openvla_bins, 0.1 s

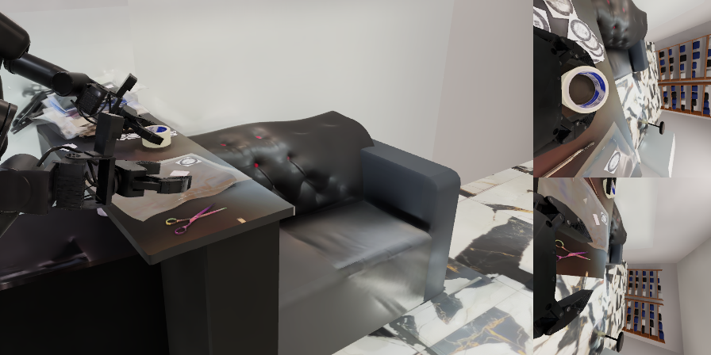R -186 -6 1116, 67 -5 74, 73 28 -63, 103. L -342 -130 1708, 79 47 39, 20 40 -89, 91. Camera 944, 0 -91 -41

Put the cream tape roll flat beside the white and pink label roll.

128 128 128 128 128 128 255 128 125 126 128 128 128 183
